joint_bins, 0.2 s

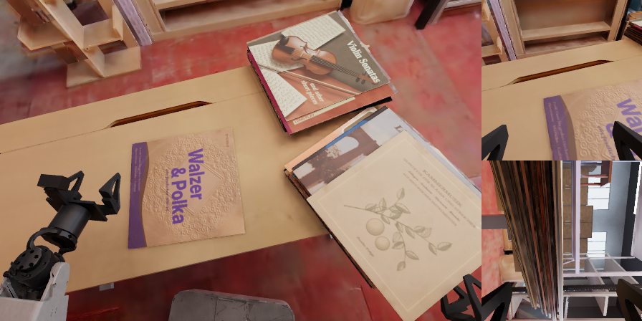R joints 43 -38 -16 82 74 38 -50, 313 -523 69, 88 47 1, 0 0 100, 90. L joints -31 4 3 -126 4 26 1, 443 250 173, 93 0 -36, 0 -100 -1, 89. Camera 280 -152 725, 37 14 -92, 11 -99 -10

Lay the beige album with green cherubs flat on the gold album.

128 128 128 128 128 128 128 244 128 128 128 128 128 128 128 253
